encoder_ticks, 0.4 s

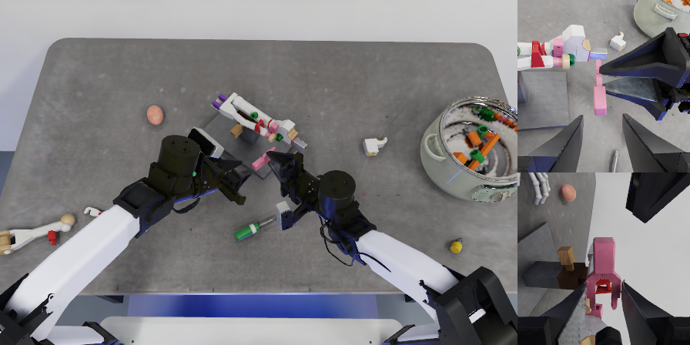R joints 32 87 42 35 -11 -89, 379 -37 196, 71 67 -21, 20 10 97, 27. L joints -33 83 64 -15 18 0, 342 24 223, 48 -68 -55, -72 -67 20, 31. Camera -1 4 928, 43 -2 -90, 0 -100 2
2410,3038,2522,2451,1922,1031,27,1670,2990,2780,1880,2248,2045,31

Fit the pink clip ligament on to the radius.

2410,3038,2523,2451,1922,1031,0,1656,3038,2785,1927,2236,2026,32
